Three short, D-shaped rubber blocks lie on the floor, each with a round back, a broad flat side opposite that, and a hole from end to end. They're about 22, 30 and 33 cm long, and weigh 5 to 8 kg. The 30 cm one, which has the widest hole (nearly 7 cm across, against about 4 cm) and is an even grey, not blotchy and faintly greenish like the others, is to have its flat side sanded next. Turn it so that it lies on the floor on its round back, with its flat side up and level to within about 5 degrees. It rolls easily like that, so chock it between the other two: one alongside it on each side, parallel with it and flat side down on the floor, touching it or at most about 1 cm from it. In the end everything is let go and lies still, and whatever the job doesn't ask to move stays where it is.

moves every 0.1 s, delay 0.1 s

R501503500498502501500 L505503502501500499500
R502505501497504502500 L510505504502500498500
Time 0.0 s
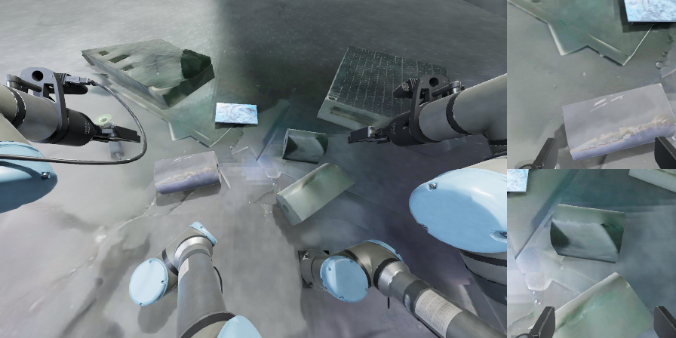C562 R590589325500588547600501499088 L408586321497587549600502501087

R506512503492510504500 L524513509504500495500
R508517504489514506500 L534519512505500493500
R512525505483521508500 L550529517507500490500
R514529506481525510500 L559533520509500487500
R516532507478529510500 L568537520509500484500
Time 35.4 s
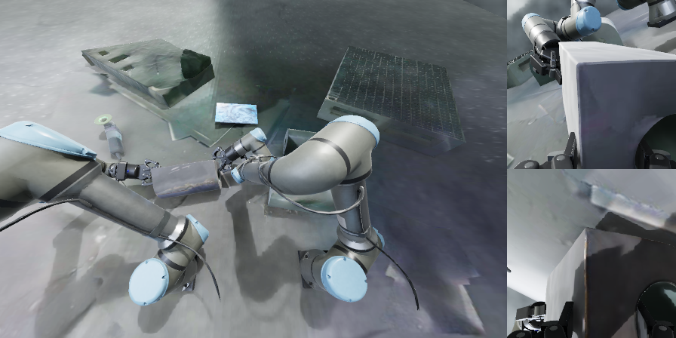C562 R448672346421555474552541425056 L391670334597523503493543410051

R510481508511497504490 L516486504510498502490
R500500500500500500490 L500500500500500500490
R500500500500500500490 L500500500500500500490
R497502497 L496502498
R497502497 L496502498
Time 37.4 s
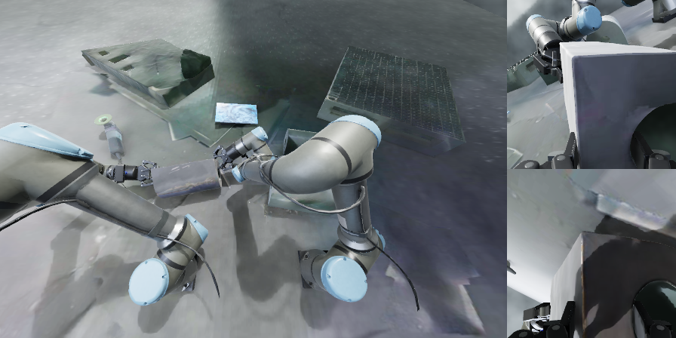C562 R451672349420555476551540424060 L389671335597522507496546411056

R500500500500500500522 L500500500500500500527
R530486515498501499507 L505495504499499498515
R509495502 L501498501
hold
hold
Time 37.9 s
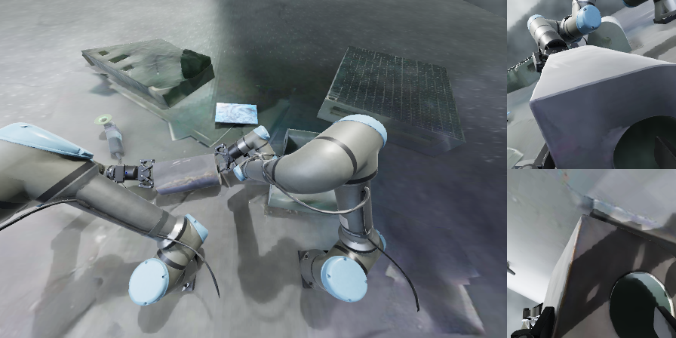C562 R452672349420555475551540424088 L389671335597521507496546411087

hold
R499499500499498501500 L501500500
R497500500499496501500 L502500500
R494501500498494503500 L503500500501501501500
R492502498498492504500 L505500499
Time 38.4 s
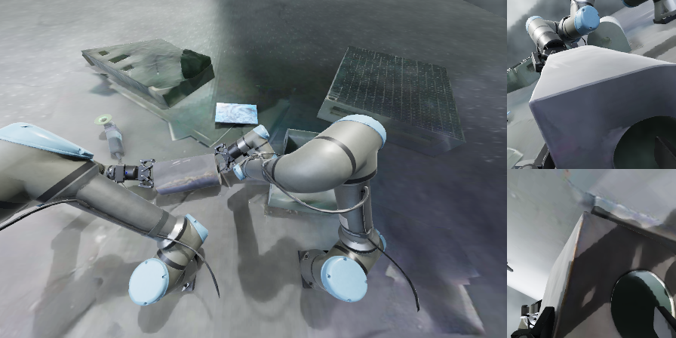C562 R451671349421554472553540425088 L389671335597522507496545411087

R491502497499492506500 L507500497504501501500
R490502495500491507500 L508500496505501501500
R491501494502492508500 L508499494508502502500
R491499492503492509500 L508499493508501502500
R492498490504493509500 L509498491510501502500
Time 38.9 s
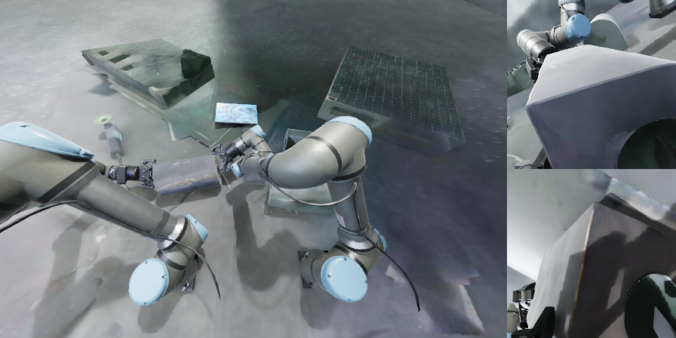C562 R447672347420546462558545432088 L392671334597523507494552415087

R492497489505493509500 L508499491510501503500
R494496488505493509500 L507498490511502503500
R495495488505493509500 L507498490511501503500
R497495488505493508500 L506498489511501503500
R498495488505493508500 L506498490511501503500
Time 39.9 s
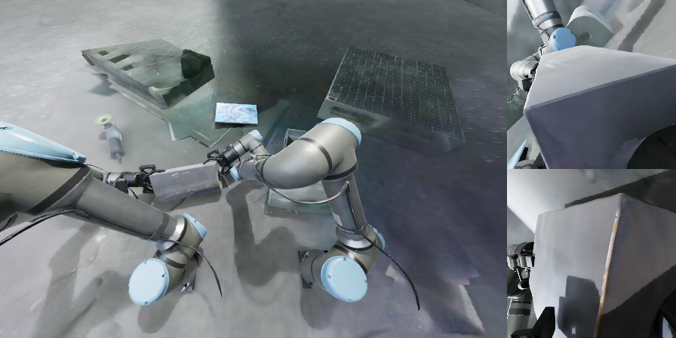C562 R444667336419531449555570455088 L396669325595528513486576437087

R504494486505493508500 L504499488511501503500
R504493487506493508500 L504499488511501503500
R504495486506493507500 L504499488511501503500
R504495487507493506500 L503499488511501503500
R503496487507494505500 L503499488511501503500
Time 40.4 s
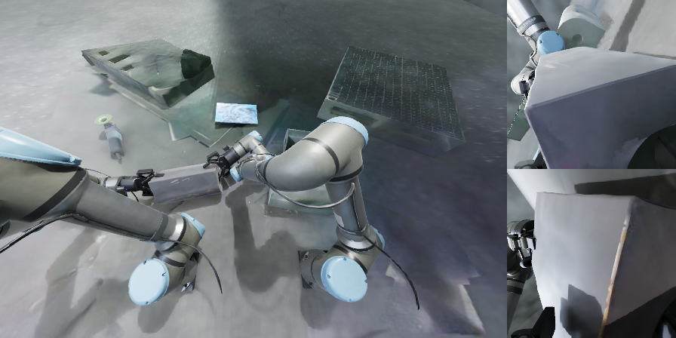C562 R446665329422526443551580468088 L398668320594530517481585451088

R503496489507495505500 L503500490509501503500
R503498490506496504500 L503500491508501503500
R502498492505497502500 L502500493506501502500
R502499494504498501500 L502500494505501501500
R501499496 L502501496
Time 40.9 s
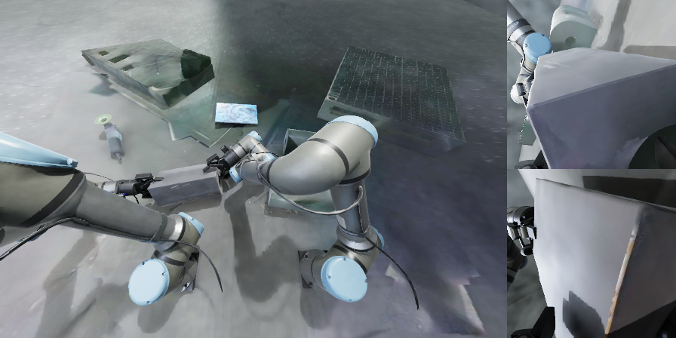C562 R447663325425527440547586479088 L398667317593531520477590463088

L501501497
L501501498
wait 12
R500499502
R499497503
R499496505
R499495506
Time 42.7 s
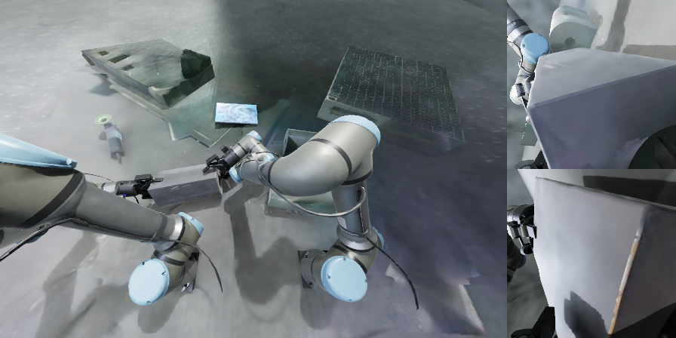C562 R447663324425528440548586481088 L399667316593531520477591465088

R500495505
R499495503
R499496501501500501500
R499496501
R499497501 L501499500
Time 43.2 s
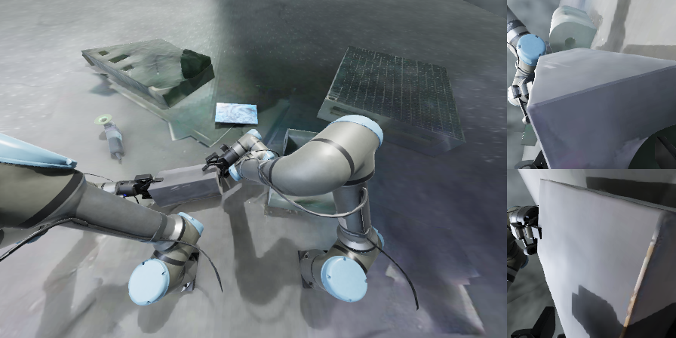C562 R447661326425528440547586481088 L399667316593531520477591465088

R499496501 L500498501
R499496501 L500494502
R499496501 L499490504
R499497501 L499488505
R499497501 L499488505
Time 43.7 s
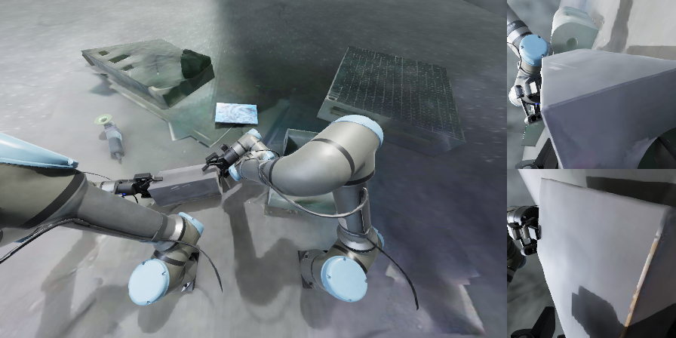C562 R447661326425528440547586481088 L399665317593531520477591465087

R499497501 L499490504
R500497500 L499491504
R500497500 L499493503
R500497500 L500495502
R500497500 L500497501
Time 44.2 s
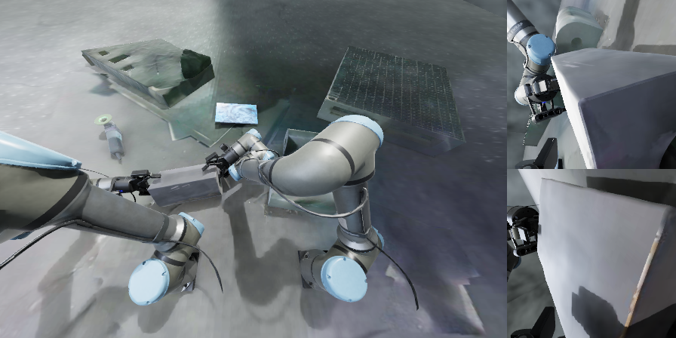C562 R447661326425528440547586481088 L398661318593531520477591465087

R499496500 L501498501
R499496500500500502500 L501498501
R499495501 L501498501
R499494500 L501498501
R499495500 L501497500
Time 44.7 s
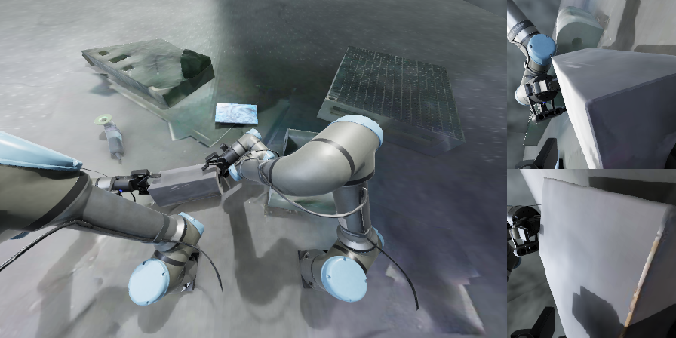C562 R447661326425528440547587482088 L398660319593531520477591465087

R499493500 L501496500
R499492500 L501494500
R499490500 L501493500
R499489500 L501491500
R499488500 L501490500
R499487500 L501489501
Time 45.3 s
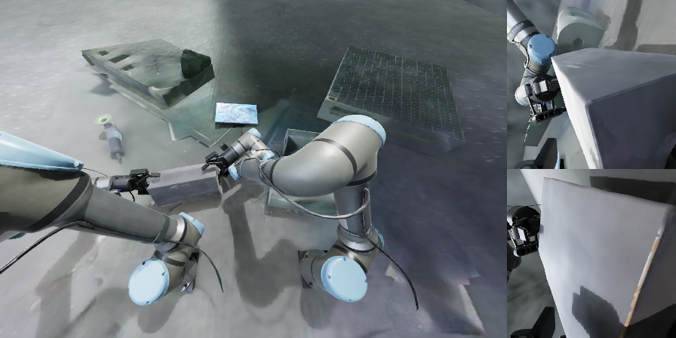C562 R447659326425528440547586481088 L398659319593532520477591465088

R499487500 L500490501
R499487501 L500490501
R499488501 L500491500
R499488501 L501491500
R499490500 L501493500
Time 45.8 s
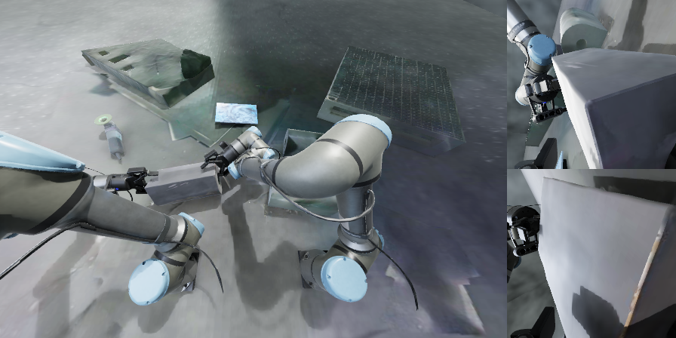C562 R447656326425528440547586481088 L398656319593531520477591465088

R499491500 L501494500
R499493500 L500496501
R499494500 L500497501
R499495500 L500498501
R499495500 L500498500
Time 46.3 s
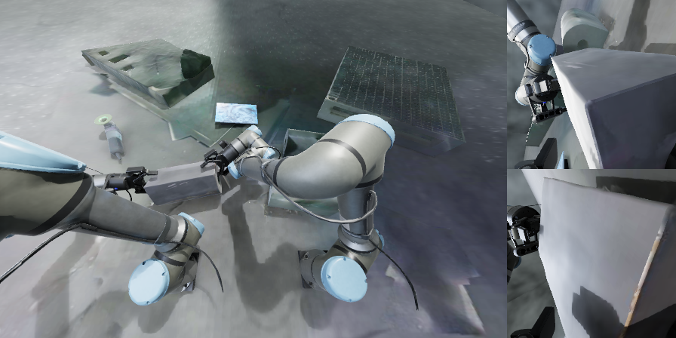C562 R447654326425528440547587481088 L398654319593531520477591465088

R499495500
R499495500
R499496500
R499496500
R499495500
R499495500
R499495500
R499496500
R499496500
R501494501 L502497501
R502493502 L504496502
R505491504 L507494504
R507490505 L509492505
R509487506 L511490506
R510486506 L512489506
R512485508 L514488507
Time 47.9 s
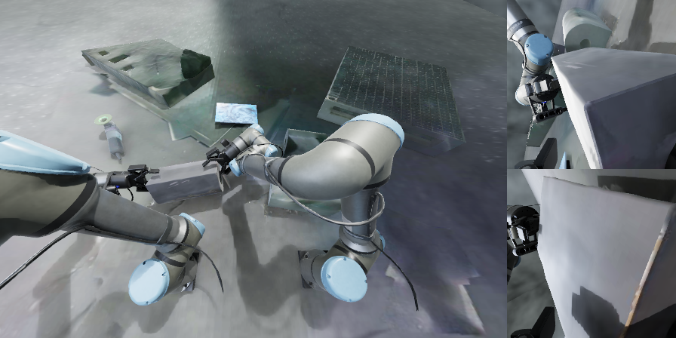C562 R450652327425528440547586481088 L401652320593532520477591465088

R514484508 L516488508
R516483509 L518486509501500499500
R517483509501501501500 L519486509
R518482510 L521484509502500499500
R520482510502501501500 L522484510
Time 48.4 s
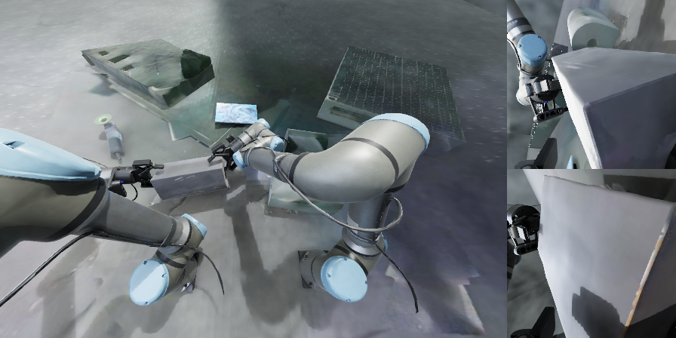C562 R457647330425528440546587481088 L408647324593531520477591466088

R521482510502501501500 L524483510502500500500
R522481510503501502500 L524483511
R523481511503501502500 L526482511502500501500
R524480511503501502500 L526482511502500500500
R526480511503501501500 L528482511503501500500
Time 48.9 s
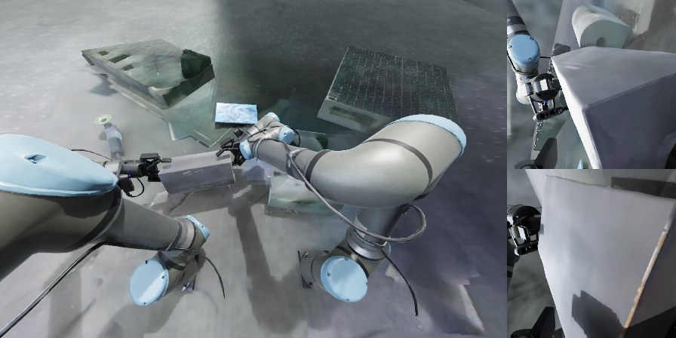C562 R468641335424529442545588484088 L419641328593531520476592469088

R527480510503501501500 L529482511503501500500
R528481510504501501500 L530482512504501501500
R528482510504502501500 L530482512504501501500
R529482510505502501500 L531483511504501500500
R531483509505502501500 L533483511504501500500
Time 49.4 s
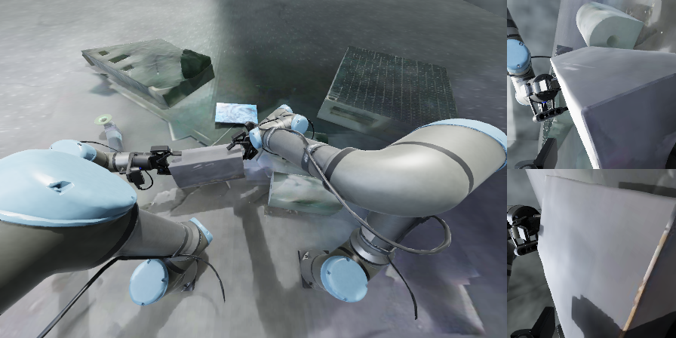C562 R481635339423531445545589487088 L431634333593531520474593474088

R532483509505502502500 L534484511504501500500
R532484508505502502500 L534484511504501501500
R533485508505502502500 L535485511505501501500
R534485507505502501500 L535485511505502501500
R535487507505503501500 L537486511505502500500
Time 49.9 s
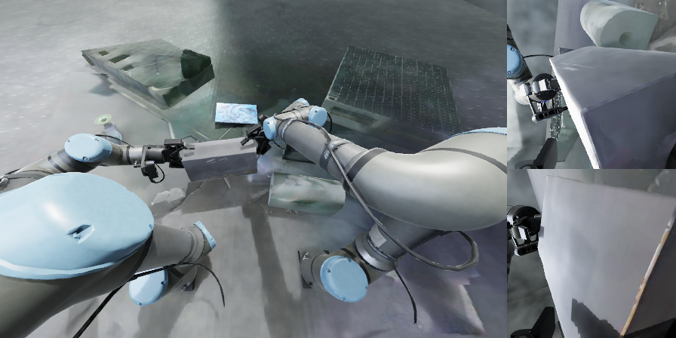C562 R496629342421534449543590492088 L446629337593531520472594481088

R535487506506503501500 L537486511505502500500
R536489506506503501500 L537487511506502500500
R537491505506503501500 L538488510506503500500
R537493504505504501500 L539490510506503500500
R538493503505504501500 L540490510506503500500
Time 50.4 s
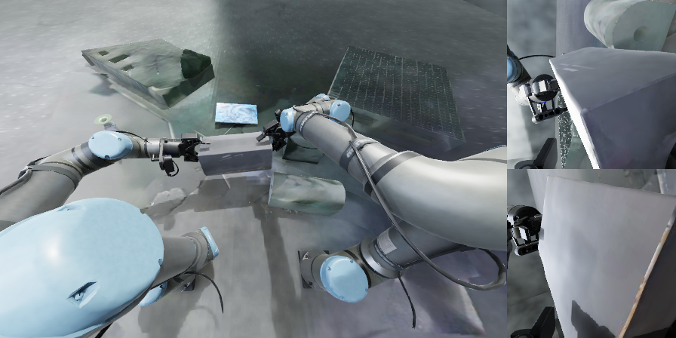C562 R512625344418537456542591498088 L463625342594530518471595490088

R539495502505504501500 L540492509505503500500
R539496502506504501500 L541492509506503500500
R539498501506504501500 L542494509506503500500
R539498500505504501500 L542495509506503500500
R540500500505504501500 L542496508505504500500
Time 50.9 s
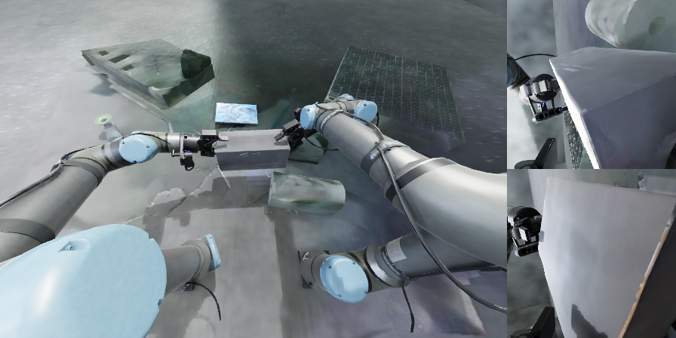C562 R530624345416540464542591503088 L481623345594529515470595500088

R540500500505505500500 L542495508505504499500
R540502500506505500500 L542496507506504499500
R500500500500500500500 L500500500500500500500
R500500500500500500500 L500500500500500500500
R502498500 L504496502
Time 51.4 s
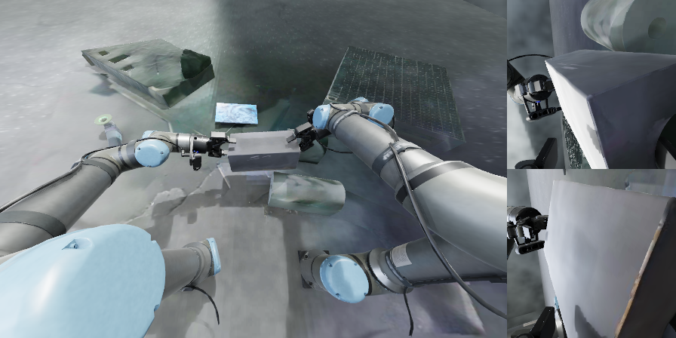C562 R540626344415542469543590505088 L486627345594531512469595501087

R502496501 L505494503
R502495501 L505490505503499499500
R499498501 L501495502
L500497502
R499500501 L500499501
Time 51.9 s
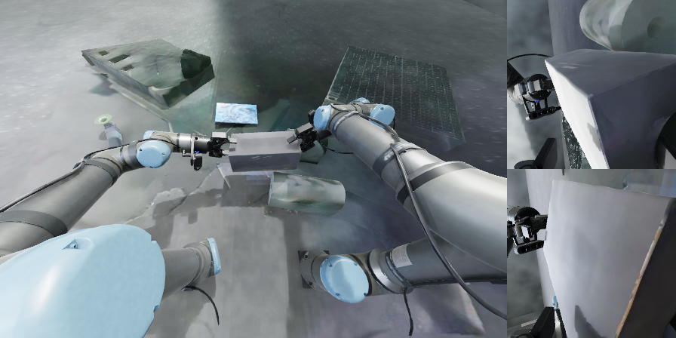C562 R541626344415542469543590505088 L487627345594531512469595502088

R500501501
R500502501 L499500501
R500502501 L499500502
R500502501 L499501502
R500502501 L499501502
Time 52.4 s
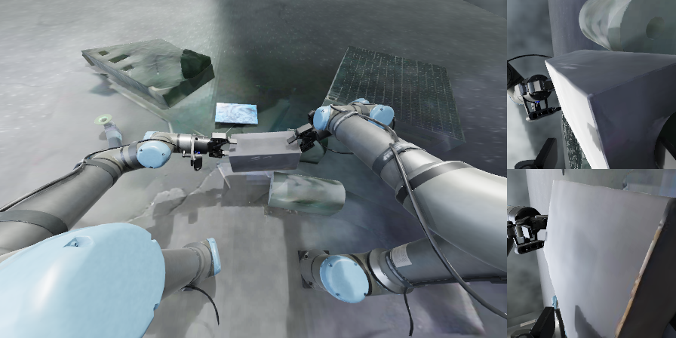C562 R541627344415542469543590505088 L487628345594531512469595502087

R500503500 L500501501
R500502500
L500498502
L499497502
L499497502
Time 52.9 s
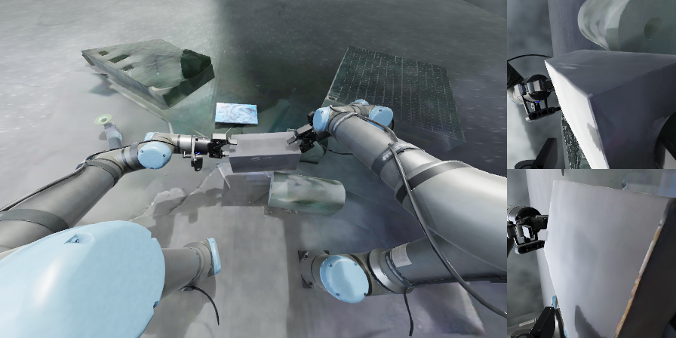C562 R541628344415542469543590505088 L487629345594531512469595502087

L500497502
R499499501 L500497503
R498499501 L500496503
R497499502 L499496503
R495499502 L497496503
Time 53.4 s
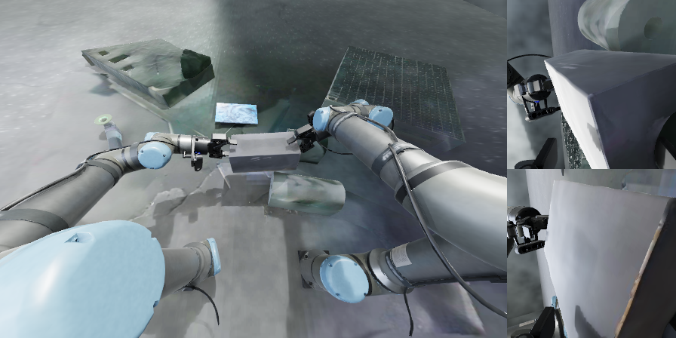C562 R541628344415542469543590505088 L487629345594531512469595502088

R493499502 L494496503
R489498503 L491497504
R487498503501501501500 L489497504501499499500
R484498504 L486497505
R483497503 L485496505
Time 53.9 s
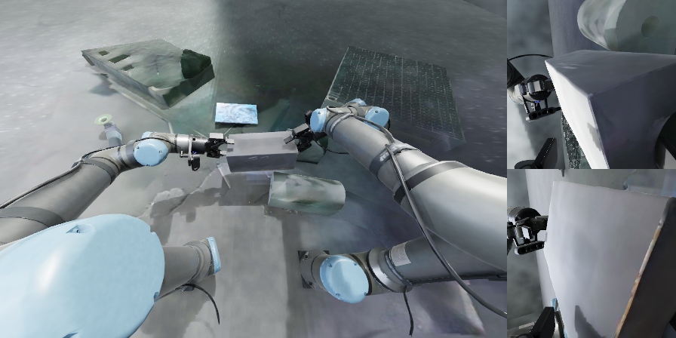C562 R538628345415542470543590506088 L484629346594531512469595502088

R482496504 L484496506
R483496503 L484497505
R482497504 L484498505
R482497504 L484498505
R482497504 L484498505
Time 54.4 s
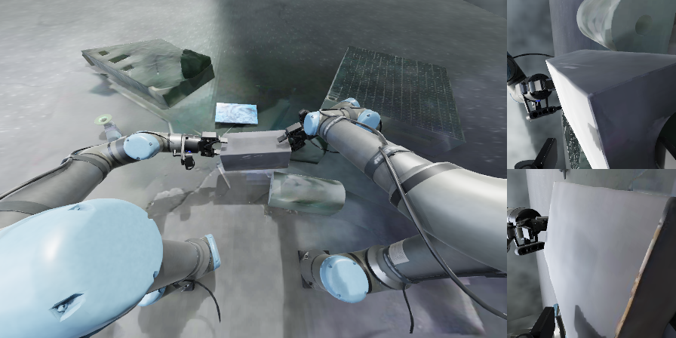C562 R531628347414542470543590506088 L477629347595530512469595502088

R483498503 L484497505
R483498503 L484498504
R483498502 L484498504
R482498502 L484499503
R482499501 L484499503
